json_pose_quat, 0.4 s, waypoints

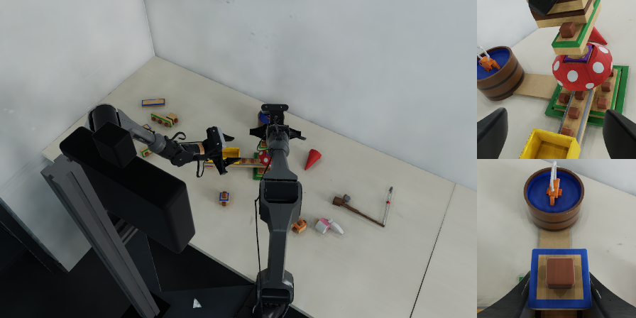R 464 -38 175, 60 33 -73, 47 -88 -1, 31. L 353 55 137, 78 -44 -44, -60 -72 -34, 70. Camera -346 -411 1176, 51 33 -79, 53 -85 -1
{"right": {"position": [0.464, -0.038, 0.175], "rotation": [0.096, -0.902, -0.222, -0.357], "gripper": 0.031}, "left": {"position": [0.353, 0.055, 0.137], "rotation": [0.031, 0.763, -0.370, 0.528], "gripper": 0.070}}

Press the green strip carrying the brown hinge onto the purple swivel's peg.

{"right": {"position": [0.466, -0.031, 0.166], "rotation": [0.100, -0.899, -0.224, -0.363], "gripper": 0.000}, "left": {"rotation": [0.031, 0.763, -0.371, 0.528]}}
